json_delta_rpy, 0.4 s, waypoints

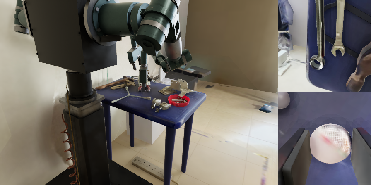R 476 -18 41, 0 0 -100, -87 -50 0, 28. L 679 182 126, 27 4 -96, -96 -10 -28, 79. Camera -451 -650 488, 75 54 -39, 58 -81 0

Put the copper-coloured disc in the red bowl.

{"right": {"position": {"x": 1.5, "y": -1.8, "z": 17.7}, "rotation": {"roll": 0.0, "pitch": -0.3, "yaw": 0.1}, "grip": 0.00}, "left": {"grip": 1.00}}
